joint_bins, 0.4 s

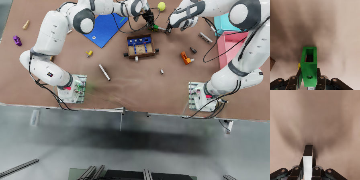R joints 12 29 16 -125 11 162 117, 512 -219 19, 5 26 -96, -98 22 1, 15. L joints -30 60 -20 -69 -19 142 -104, 537 -106 43, -11 -49 -87, 98 -21 -1, 28. Camera -246 9 1035, 22 1 -98, 6 -100 0

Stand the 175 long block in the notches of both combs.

129 128 127 128 128 127 128 86 128 128 128 128 128 129 128 0
